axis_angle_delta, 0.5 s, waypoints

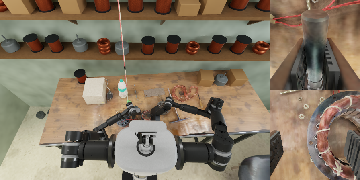R 377 -66 106, 2 45 -89, 100 -3 1, 56. L 436 72 56, 12 -15 -98, -1 99 -15, 12. Camera -178 43 1380, 57 2 -82, 2 -100 -1

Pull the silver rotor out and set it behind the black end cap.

right position: 0.0 0.0 0.0; rotation: 0.92 0.11 -0.37 0.2; gripper: 5.6
left position: 0.1 0.2 -0.7; rotation: 0.50 -0.22 0.84 0.6; gripper: 0.0
